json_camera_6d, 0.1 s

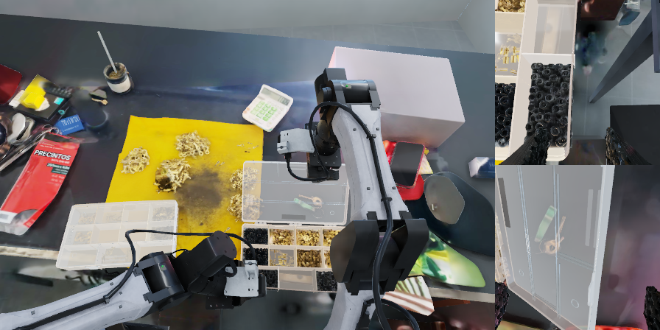R 161 -7 718, -2 43 90, 4 -90 43, 91. L -3 270 668, 62 41 67, -3 87 -50, 40. Camera 800, 2 -49 -87
{"right": {"position": [0.161, -0.007, 0.718], "rotation": [-0.999, -0.045, -0.003, 0.040, -0.904, 0.426], "gripper": 0.091}, "left": {"position": [-0.003, 0.270, 0.668], "rotation": [0.785, -0.289, -0.548, -0.028, 0.867, -0.498], "gripper": 0.040}}

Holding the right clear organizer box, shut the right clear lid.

{"right": {"position": [0.161, -0.005, 0.720], "rotation": [-0.999, -0.045, -0.003, 0.039, -0.904, 0.427], "gripper": 0.091}, "left": {"position": [-0.003, 0.270, 0.668], "rotation": [0.784, -0.290, -0.548, -0.026, 0.867, -0.497], "gripper": 0.040}}
